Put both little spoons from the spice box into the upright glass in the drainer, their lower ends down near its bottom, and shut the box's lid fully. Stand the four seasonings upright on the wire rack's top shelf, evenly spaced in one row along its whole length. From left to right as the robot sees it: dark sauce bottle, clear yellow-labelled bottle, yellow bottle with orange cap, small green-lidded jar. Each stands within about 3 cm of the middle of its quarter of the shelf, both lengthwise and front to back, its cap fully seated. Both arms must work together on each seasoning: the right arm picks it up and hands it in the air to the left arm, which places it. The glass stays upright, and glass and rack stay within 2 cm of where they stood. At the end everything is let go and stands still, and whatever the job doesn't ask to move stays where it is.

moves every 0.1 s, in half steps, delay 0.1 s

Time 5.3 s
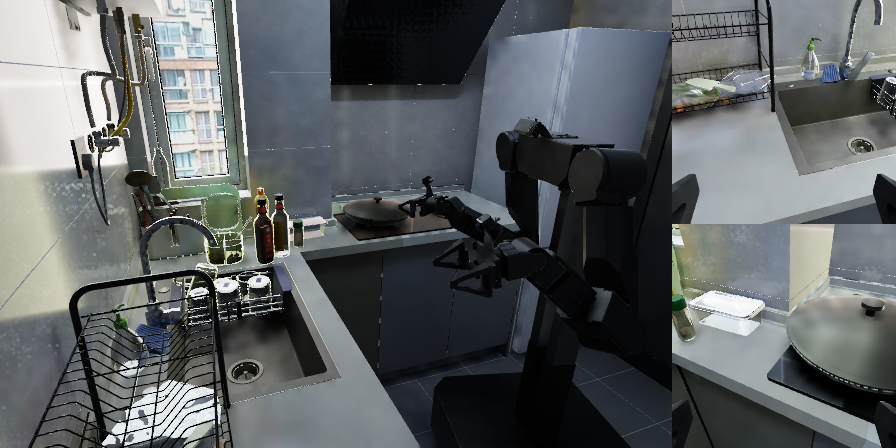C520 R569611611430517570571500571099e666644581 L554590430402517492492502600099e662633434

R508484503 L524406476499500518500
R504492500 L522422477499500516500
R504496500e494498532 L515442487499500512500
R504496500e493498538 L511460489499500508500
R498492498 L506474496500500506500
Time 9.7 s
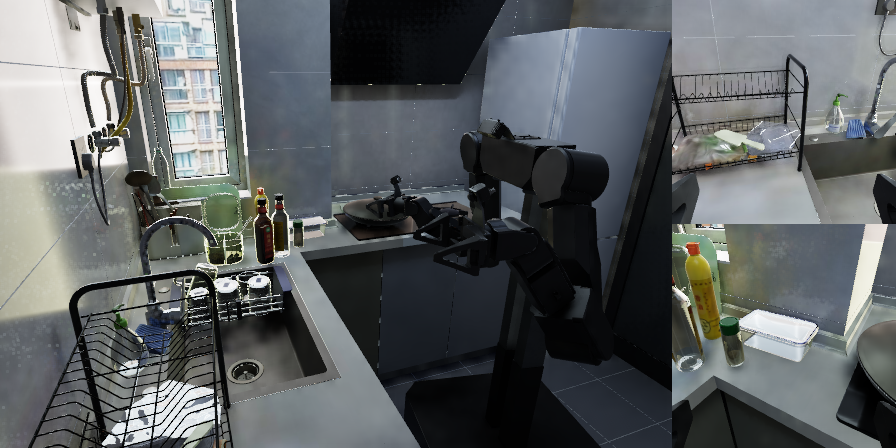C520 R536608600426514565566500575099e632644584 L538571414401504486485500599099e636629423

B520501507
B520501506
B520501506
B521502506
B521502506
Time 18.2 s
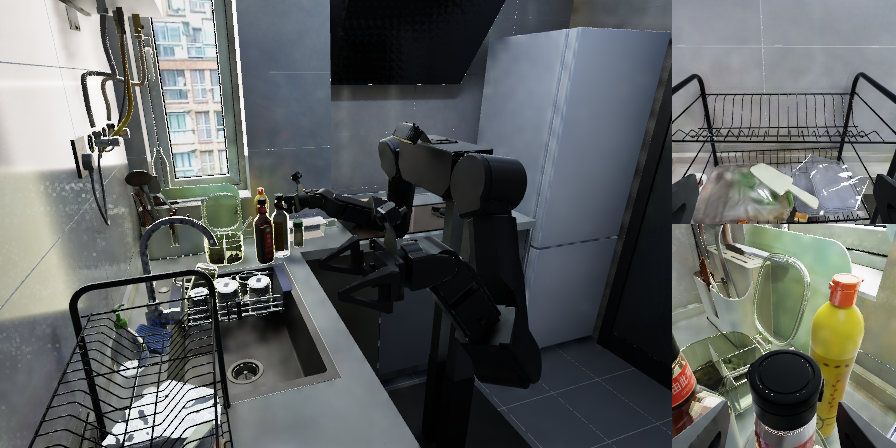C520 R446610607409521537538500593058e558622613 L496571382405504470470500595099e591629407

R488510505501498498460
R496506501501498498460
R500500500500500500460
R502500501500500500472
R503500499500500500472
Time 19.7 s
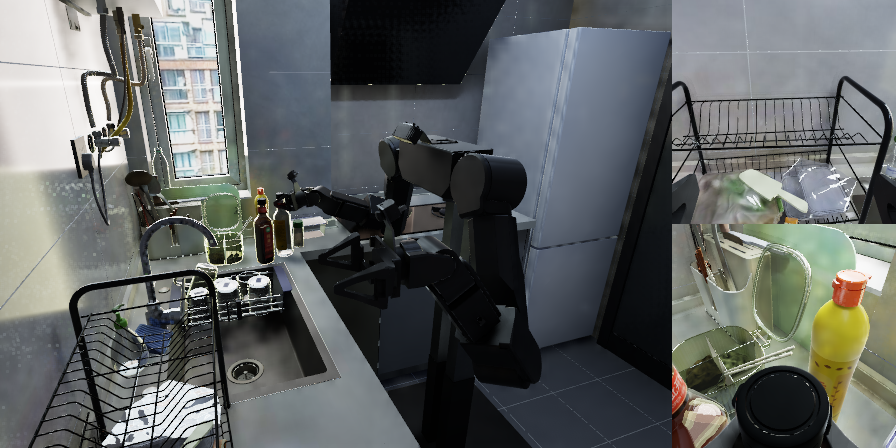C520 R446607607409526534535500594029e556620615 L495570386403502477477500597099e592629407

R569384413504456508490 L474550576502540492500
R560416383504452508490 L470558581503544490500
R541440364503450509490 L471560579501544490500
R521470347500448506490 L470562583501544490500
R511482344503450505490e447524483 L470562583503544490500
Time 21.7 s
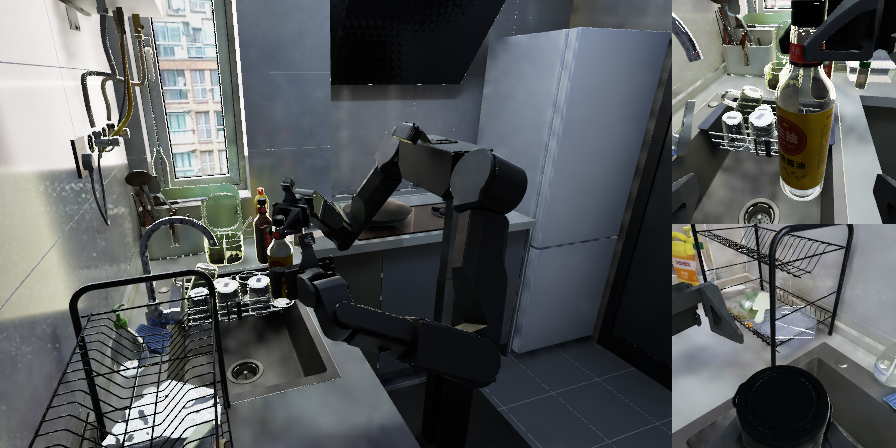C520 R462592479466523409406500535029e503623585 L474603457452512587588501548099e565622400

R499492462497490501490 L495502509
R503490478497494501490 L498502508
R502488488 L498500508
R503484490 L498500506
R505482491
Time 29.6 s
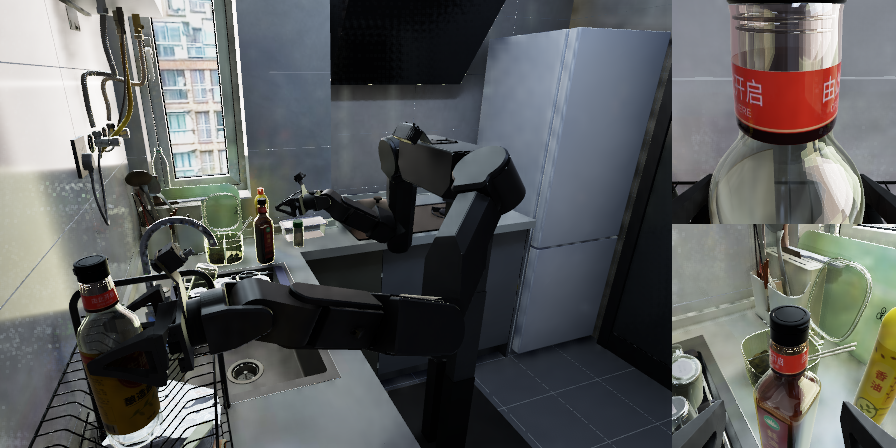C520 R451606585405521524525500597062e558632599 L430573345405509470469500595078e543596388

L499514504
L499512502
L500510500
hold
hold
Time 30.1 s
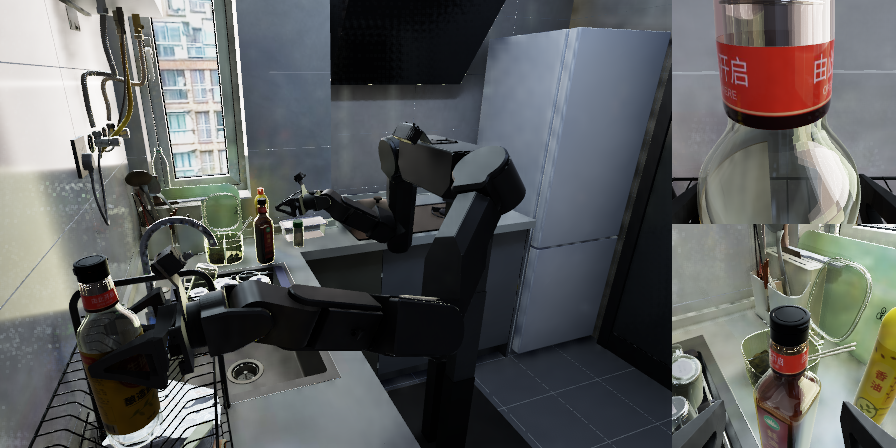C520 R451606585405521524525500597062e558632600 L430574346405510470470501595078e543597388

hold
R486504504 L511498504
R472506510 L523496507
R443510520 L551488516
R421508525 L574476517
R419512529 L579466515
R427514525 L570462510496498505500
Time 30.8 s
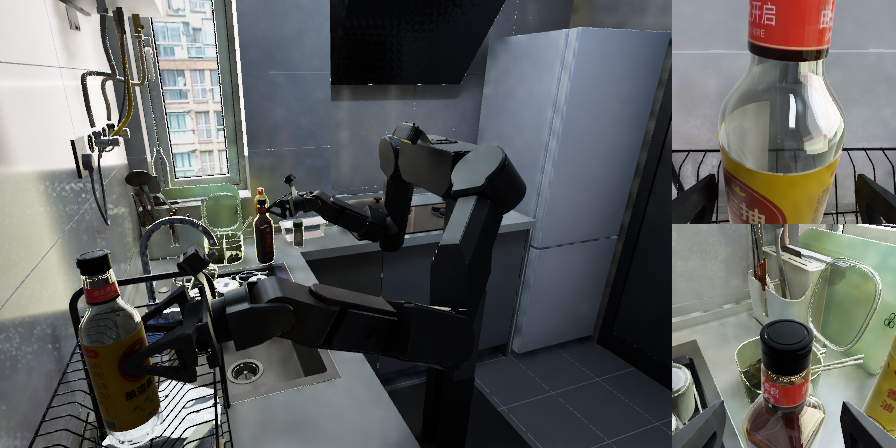C520 R440608589405521524525499597062e551631601 L438576351405513471471500596078e549603389

R449512515 L551466506496498505500
R465506510 L534474505
R483502501498498499460 L520484498
R490498497498498499460 L513488492
R495494496497498501460 L511488491
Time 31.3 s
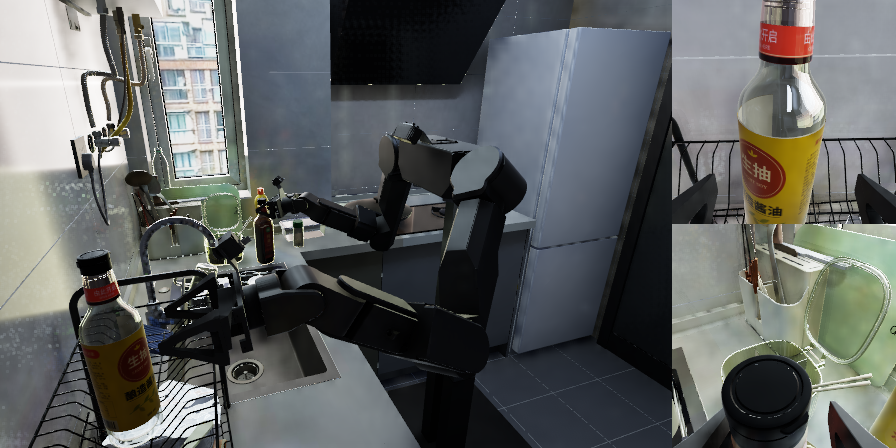C520 R431611593406522525526499597040e544630601 L446573354405511470470501596078e555607389

R497494497497500501470 L512490489
R497494497499500502471 L510490488
R497494497499500502472 L509490490
R497494497499500502472 L507492492
R497496497 L503494497
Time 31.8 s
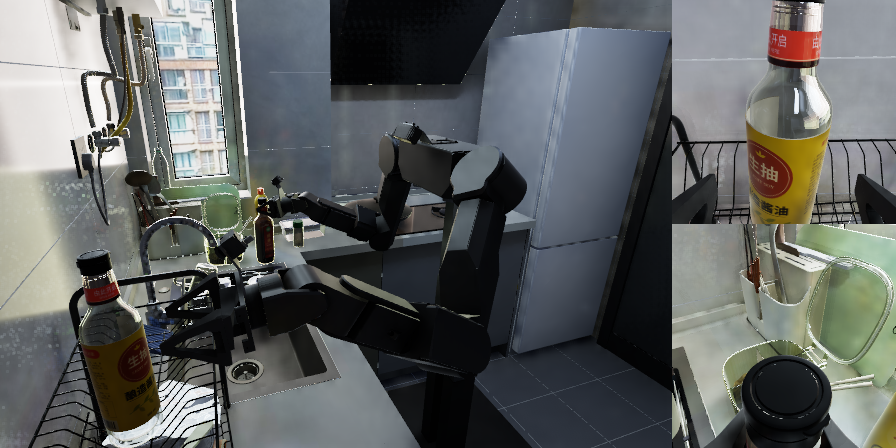C520 R431611592406522525525499597029e543630602 L447572353405511470470501595078e556607389

R499496496
R499496496
R499496497
R498496499
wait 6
R501484496 L513498504500502500500
R502470492 L527494508500504500500
R509438471499490502490 L559492525500508500500
R516404450500482506490 L582492541500514500500
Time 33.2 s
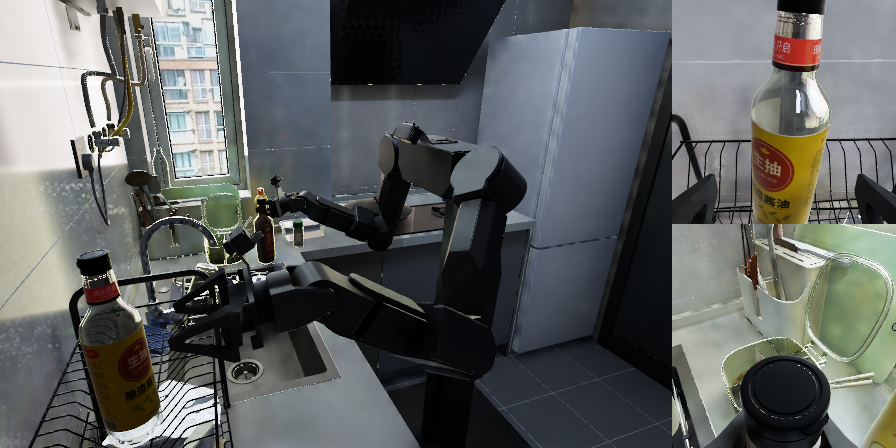C520 R431611592407526526526499597029e541630602 L451571354405511472472499596078e559607388

R525372415500468513490 L578502577496526501500
R530358390501458517490 L564512602494536500500
R538382374503452516490 L537530629496546499505
R542414368502450515490 L520540634497548497505
R542452360499450510490 L512546636499548496506
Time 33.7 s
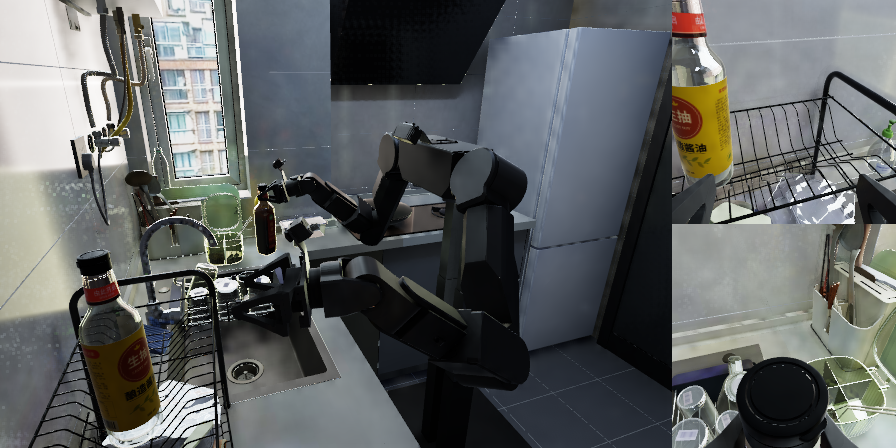C520 R437592569403525495495501600029e534626605 L465573377401511503503500600080e574613390

R542472360499452508490 L510550642499550496500
R541476358499452508490 L507558649497552495505
R541476356498452508490e463516459 L507558651500552494500
R543476356496452507490e459518449 L507558651502552494500
R543478358494454506490 L509556652499552496500
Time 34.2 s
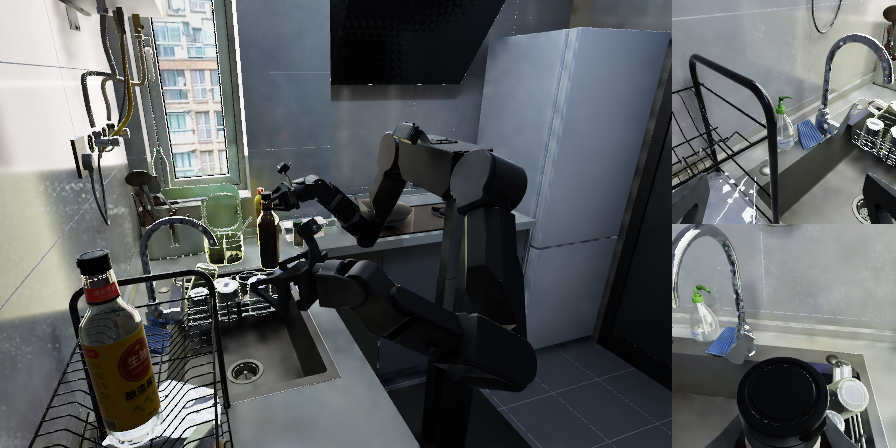C520 R445591534414525456455499589029e527627601 L469583410411513544545502589087e577616392

R543480358496452507490 L509558650500552494505
R539482357494452505490 L509556650502552494505
R533488362495454503490 L506546634501546496505
R533490363495454503490 L501536618501542496500
R530490377497460501490 L498524592501534498500
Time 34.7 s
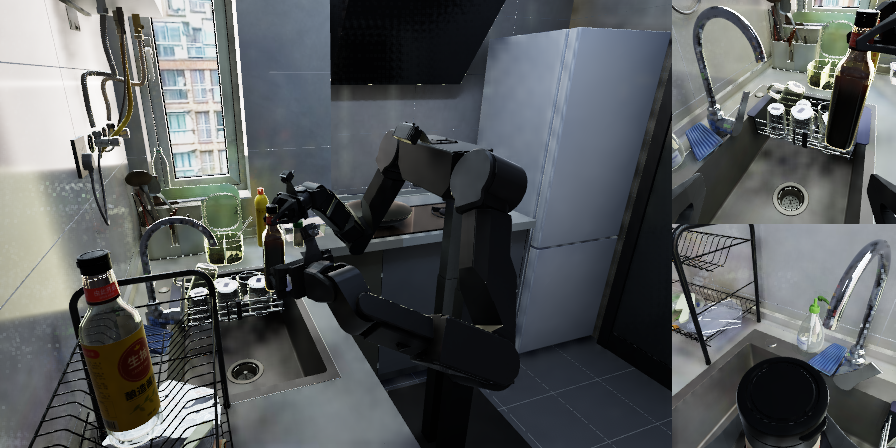C520 R456591499439524424422499563029e515629588 L474595444439516577578501562092e570619395

R526490391497466501490 L495522576501526498500
R519486412496472501490 L494516553501518498500
R517486428494476500490 L494510538501512498500
R511486453495484503490 L493504521501506498500
R505486470496490501490 L493502515
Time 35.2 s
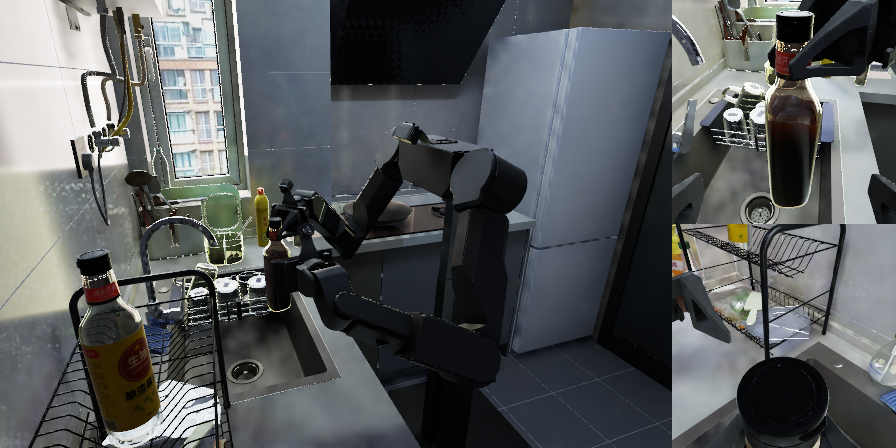C520 R461592476461524411409500541029e505628577 L474599456452517586587501549093e564620398

R505482485496494501490 L494500513
R505480491495498503490 L494500511
R506478495494498505490 L494500511
R508478494493498502490 L494500511
R506478495493498502490 L495498509
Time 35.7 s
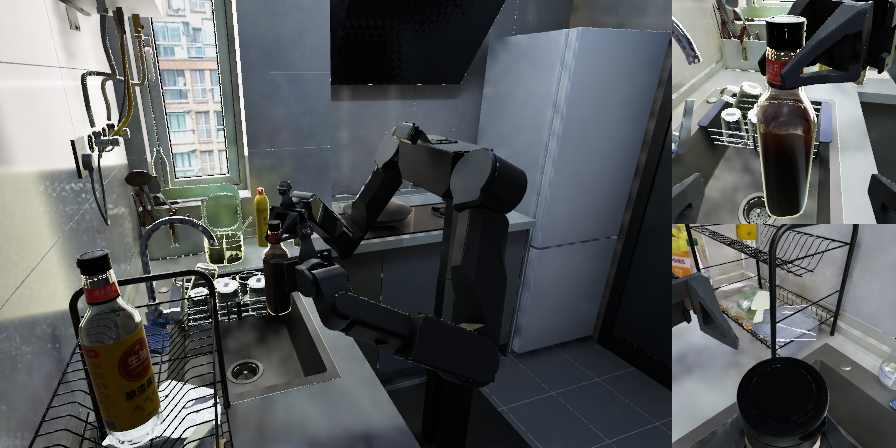C520 R461592474463525411408500538029e503627575 L474599457453517587588500548093e563620398

R506478495495498503490 L496500505
R505480497
R504484499
R504490501
R499494502
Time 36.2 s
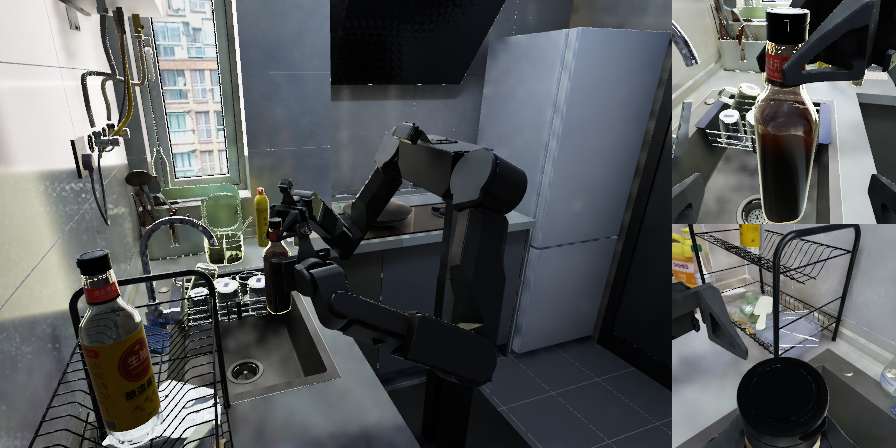C520 R462590473464523410407500537029e503627574 L473599458453517587588500547093e562620398

hold
hold
hold
L496504511
L491508520
L479518548
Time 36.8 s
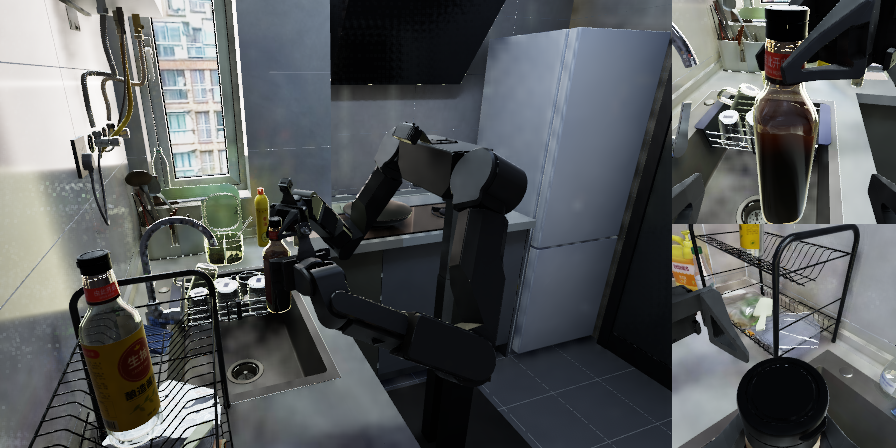C520 R462590473463523410407500538029e503627574 L473599459454517587588500547093e561620400

L469524566
L466520575
L466516573
L469512557
L474510550
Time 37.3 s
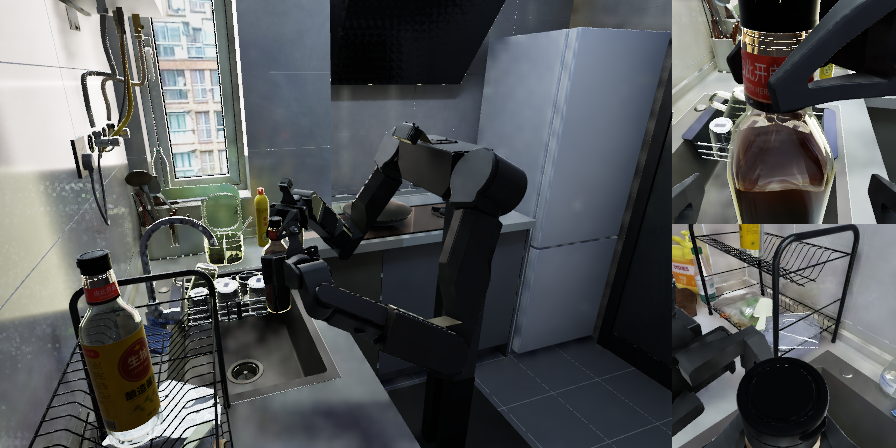C520 R462590473463523410407500538029e503627574 L465604475454517587588501547093e553626411

L482508532
L487504521
L494504506500498500460
L496502501500500500460
L499502497498500499460
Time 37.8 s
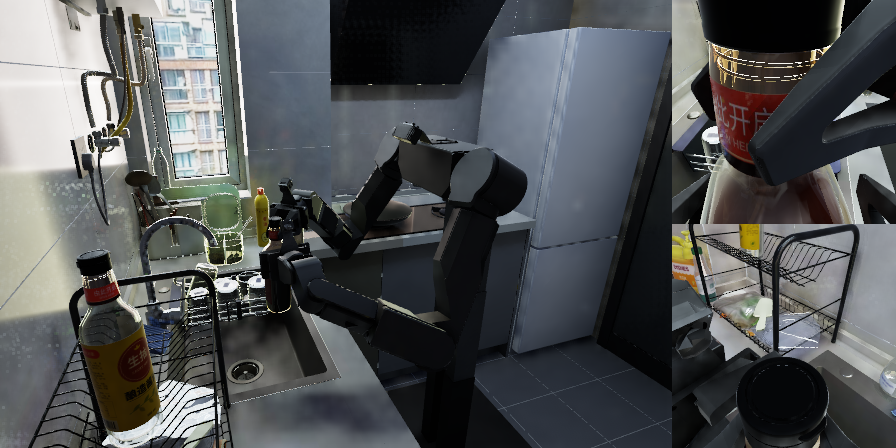C520 R462590473464523410407500537029e503627574 L462605481453516587588500547070e549628417

L504502499497500501460
L506504502500500500460
L504506501500500500460
L504504501500500500460
R500502500500500500535 L503504499
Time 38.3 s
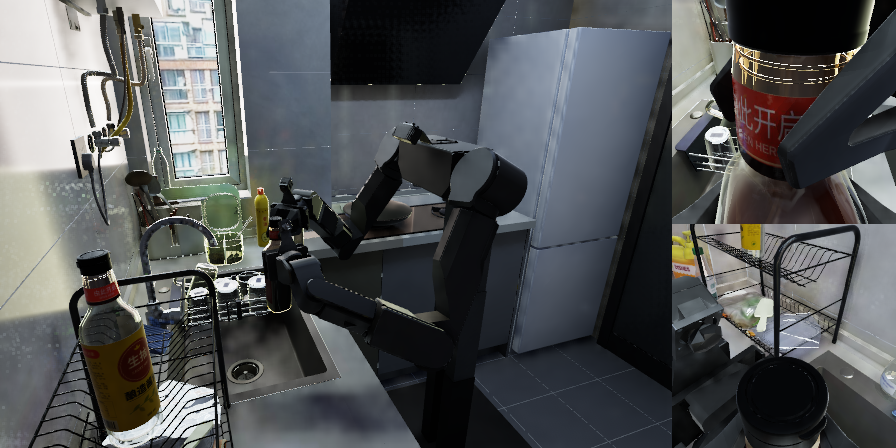C520 R462590473464523410407500537029e503627574 L461605481453516587588500547057e549627417

R501502503500500500535
R501504503501500498530
R502530501506500494510 L501484498
R507536513507500492500 L495472494502500507490
R512536527507500492500 L495472494502500507490
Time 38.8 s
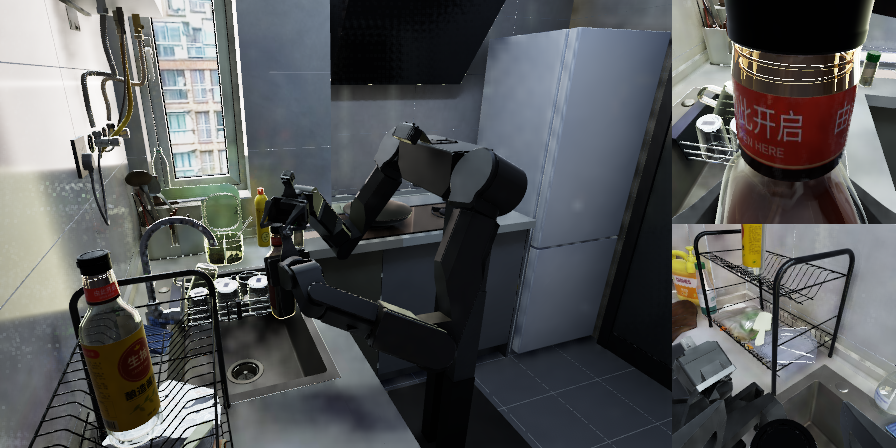C520 R462584474463517409407498537062e503626575 L462610482454519587588498547057e550628417

R523536566509504492500 L502472482500498506490
R530546598512508489500 L510476469
R517560631512528489500 L521476435499492502490
R501562643509544490500 L523476407500486500490
R497570648509550486505 L522464377497472501490
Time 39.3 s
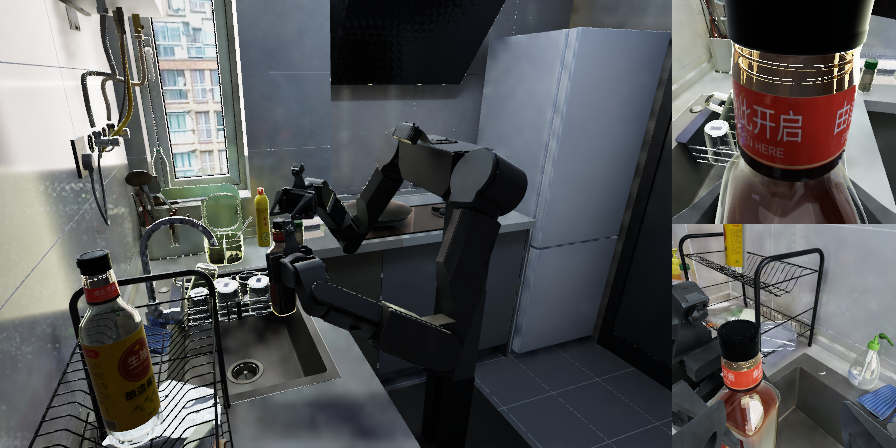C520 R465583494451516414413498549062e513627588 L464604475452516586587499549057e553626412

R493568649511554487505 L520462366498464499490
R493564649508556488505 L520454364499462502490
R493566647508554488500e633502542 L518450365497460501490
R493570647507554483500e628500528 L518452365498460499490
R488566649505556483500 L518452363497462501490
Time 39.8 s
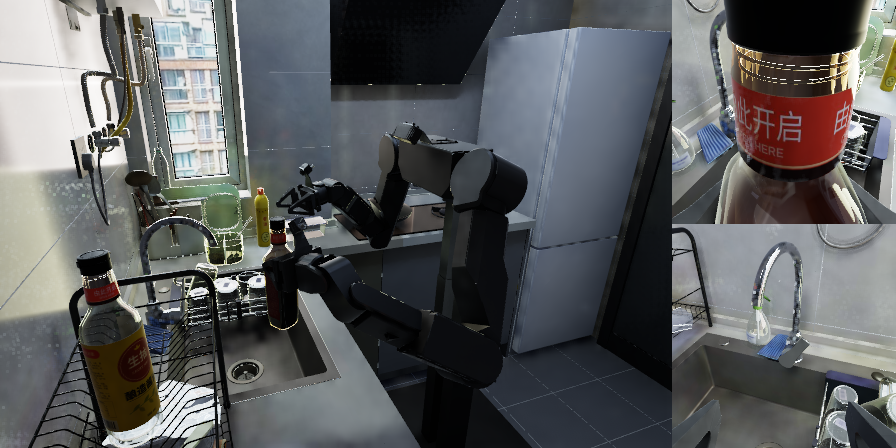C520 R461590531417517448447498585068e541629603 L467592442428517567568499574057e567621399

R492566644503556484500 L517454361498460499490
R491568646503556484500 L516456358498458499490
R492574644502554482506 L519456359498460499490
R488576649504556480506 L518456359498460499490
R487580653502558480505e541510477 L515454354499458497490
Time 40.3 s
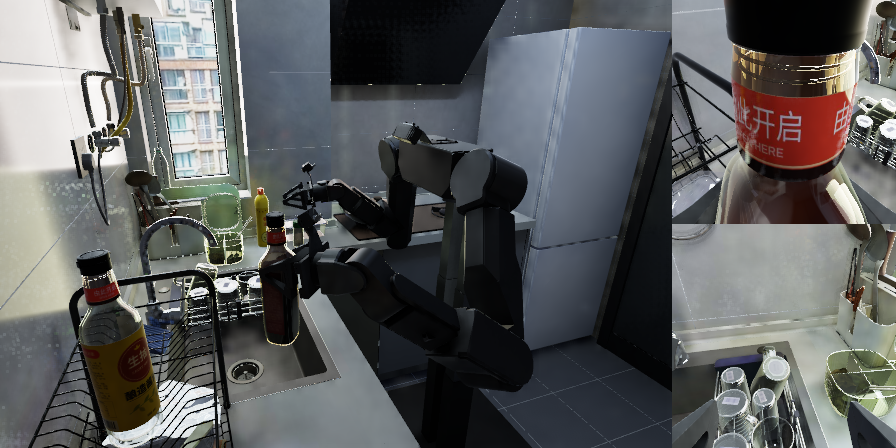C520 R457594568402516494494501600072e559630603 L470579409409516539539500592057e576615391

R488580651500556481500e525514474 L513452347499456497490
R483582652498556480500 L510446342498456499490
R478574650497554482500 L513438340497456501490
R461568630497542484500 L515440341498456499490
R450570610499532485500 L517442342498456499490
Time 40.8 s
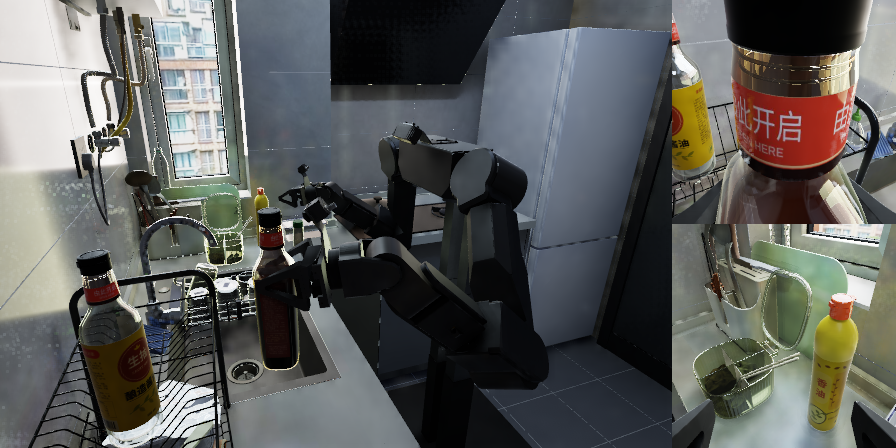C520 R453602604410520539541502591074e559633598 L472567376402517506506500600057e579608385

R446568584499520485500 L515440339500456500490
R446560565500510485500 L513440339500456500490
R461552542500504485500 L485448348500458500490
R476550530500502485500 L454464362501462498490
R489540515500500487500 L407490397503472497490
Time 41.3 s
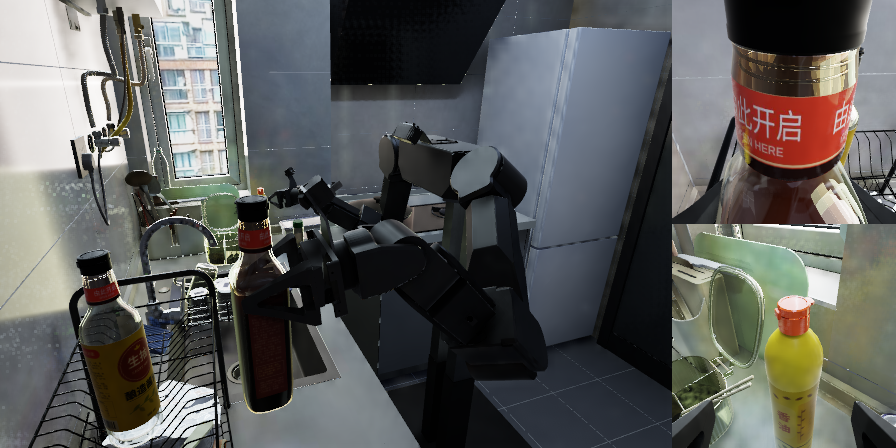C520 R441608618416522550552503585074e549633598 L472552340406515471470501596057e572596378

R496536511500500487500 L378514423504480495490
R499532508502500488500 L363530450506486496490
R499532508502500488500 L370532459506488494490
R499532508502500488500 L404544465506490496490
R500532506500500487500 L435552467504492495490
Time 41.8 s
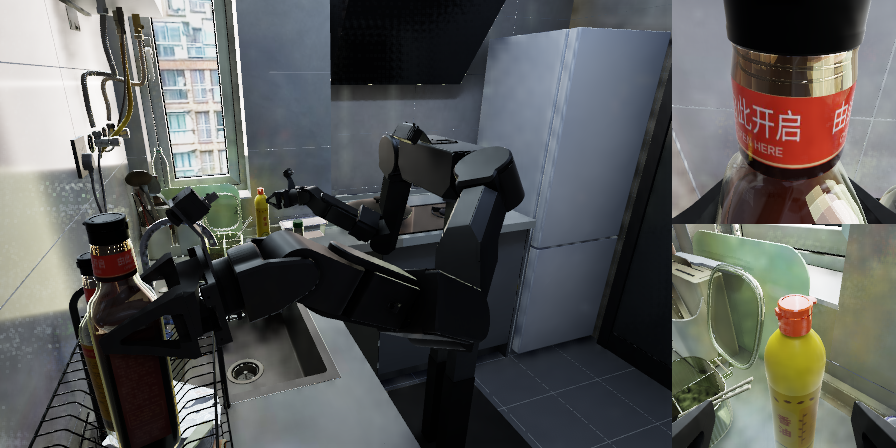C520 R440609619417522550552503585074e548633598 L444554326411514457457500590057e549584379

R503526505501498490500 L472570474500494494490
R504516501 L490580484502496492490
R504514501 L500566494
R504512501 L501558496
R503508499 L503542497
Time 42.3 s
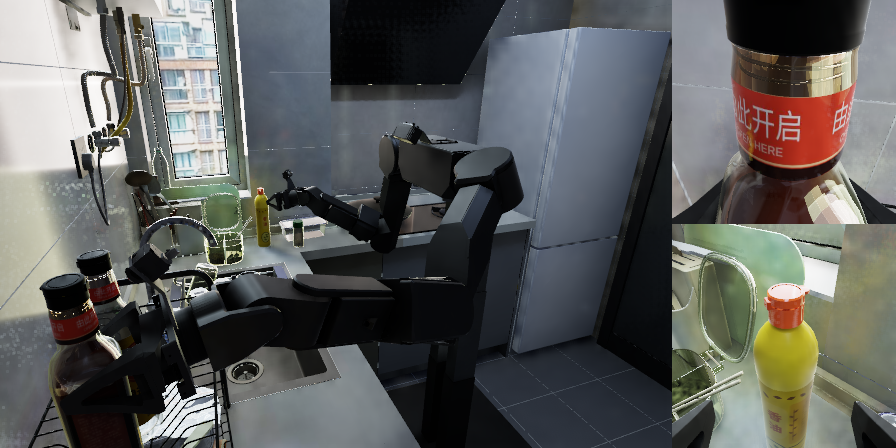C520 R441611621418525551552501585074e549632599 L437567322412516455454499589057e543583381

R501504498 L503528499
L503516499
L503510497
L503506497496500499518
L505506497498500499518
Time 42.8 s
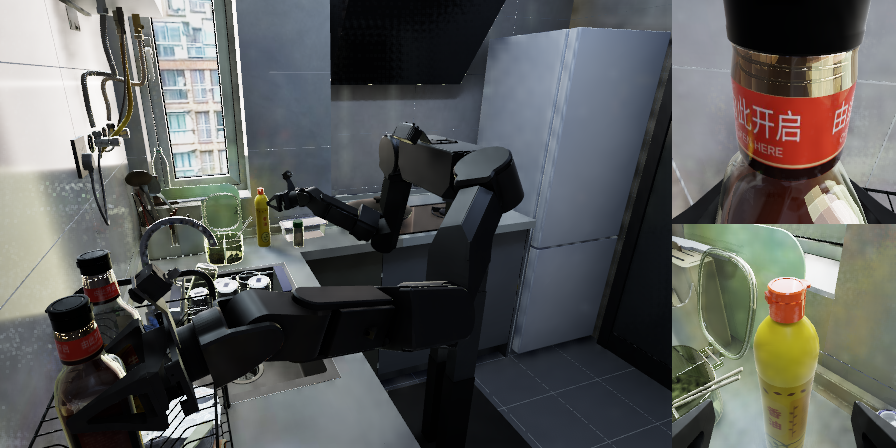C520 R441612620418526550552500585074e549632600 L437571322412516455454499589057e544585381

L505508497499498497516
L504526495500498492500
L502532494500498492500
L502528494502498494500
L501526496502500494500
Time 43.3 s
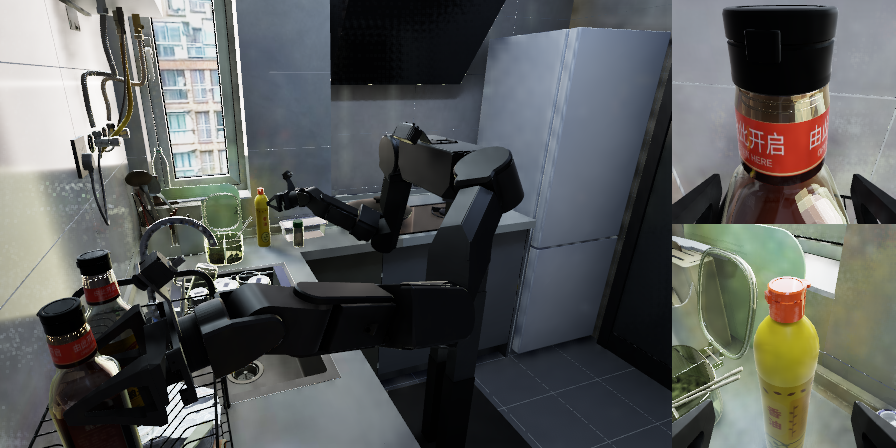C520 R441612620418526550552500585074e549632600 L437568323412513455454500589073e544585381

L501518498
L501512498
L502508501
L503506499
L500506500
L500506500
L503506499
L502504501
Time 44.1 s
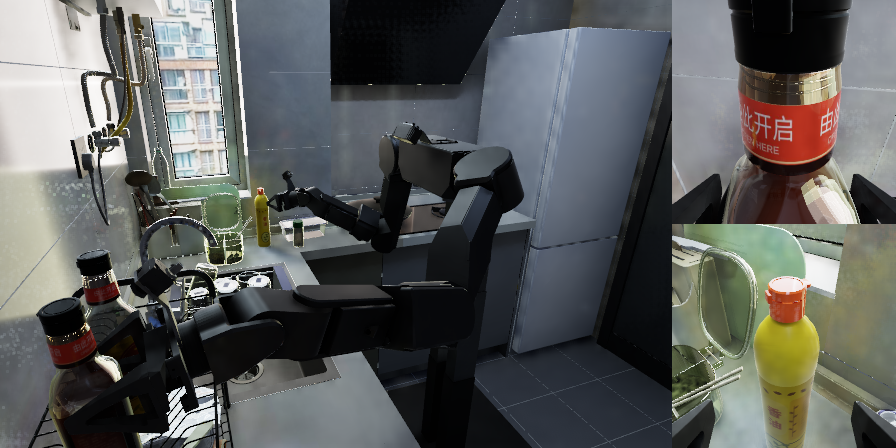C520 R441612620418526550552500585074e549632600 L438570322412515454454500589073e544585381

hold
hold
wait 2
R489504509 L511496506
R476508517 L522494509
R451512535 L547484523
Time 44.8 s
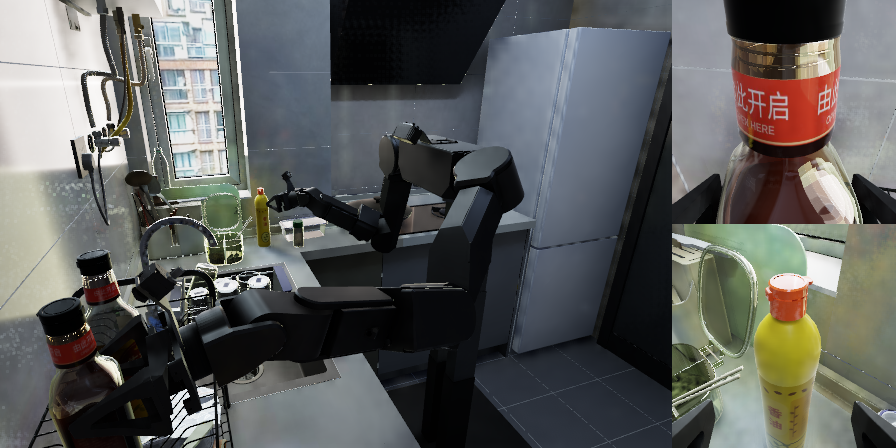C520 R440613621418526550552499586074e548631600 L438572323413517455454501589073e546587381

R432512544 L568468532
R425508544 L567458534496500507500
R433510540 L554456534496502507500
R452510527 L536464526496502507500
R467504517 L526474517496500505500
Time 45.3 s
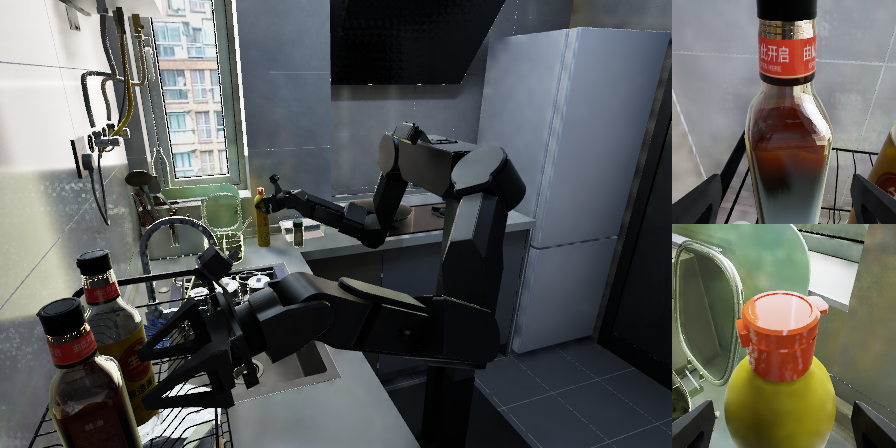C520 R427618630418527550552499586074e539629603 L451569329413518454454501589073e556596381

R482494505499502504460 L515486507
R487490500499502504460 L508488502
R489486496499500504460 L505490497
R490488497497500503460 L504490499
R490486497498500506460 L504490499
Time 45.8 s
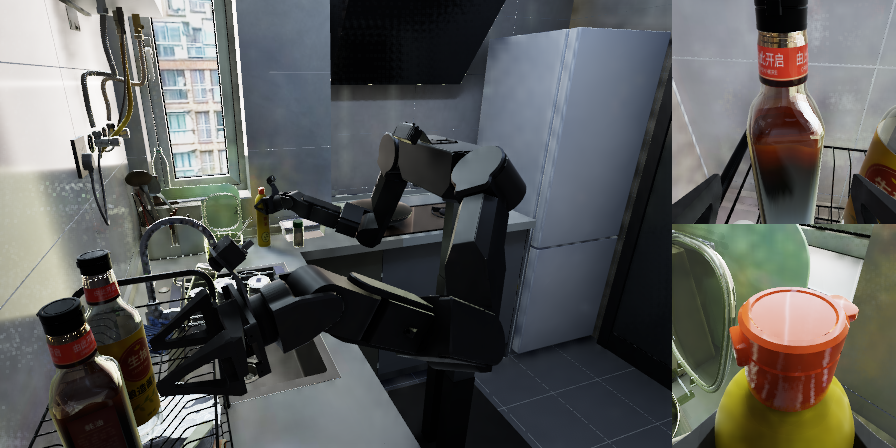C520 R424620632418527551552498585052e537628603 L453568331413516454454501589073e558597382

R490484497498500506460 L503492499
R492486498
R497488497
R499490497
R499492497
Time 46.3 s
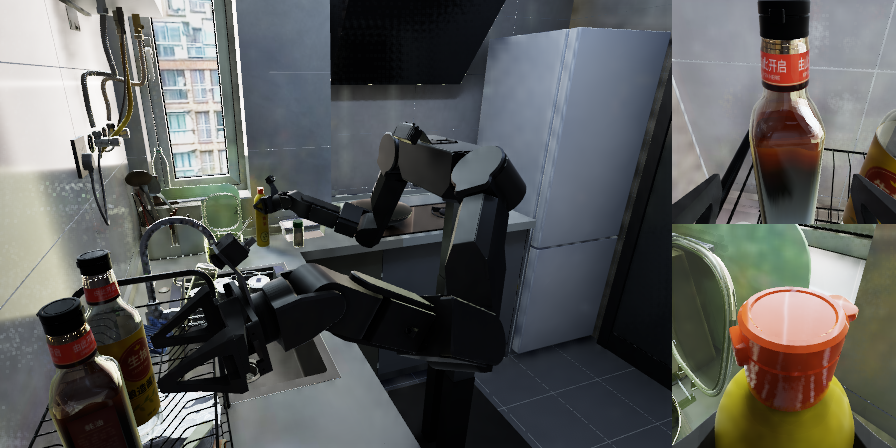C520 R423619632418527551552499585051e536628603 L454567331413516454454501589073e558597381

R497490497
R499492497
R499494497
R501496498
hold
hold
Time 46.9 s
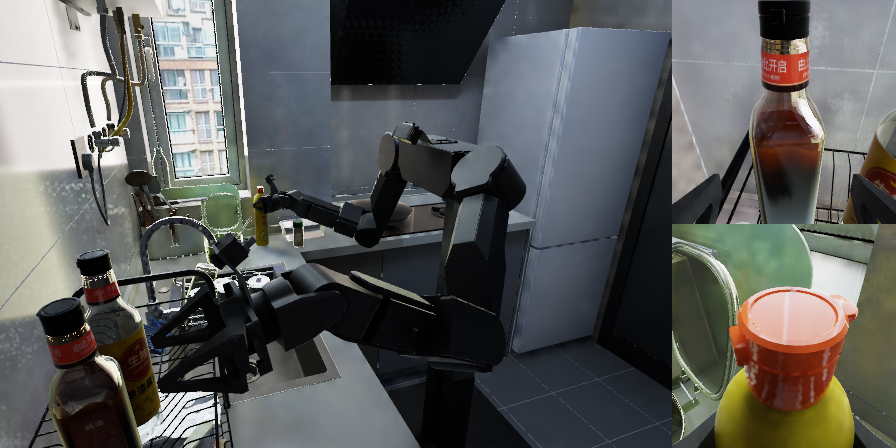C520 R423618632418527550552500585051e536628603 L454567331413516454454501589073e558597381

hold
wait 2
R503486499 L511498506500502500500
R507472498 L524496512
R525440487502492501490 L553492531498508499500
R543412482504486501490 L570492551498514499500
